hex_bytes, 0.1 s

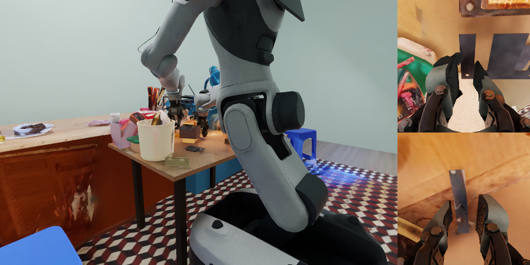R 14 338 1328, -6 98 19, 94 0 33, 30. L -128 234 1150, 1 100 7, 96 1 -29, 13. Camera 352, 0 23 97, 100 0 0

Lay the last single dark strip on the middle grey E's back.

7ED7FD8117FF7F6802BE4800800800800800800FFF
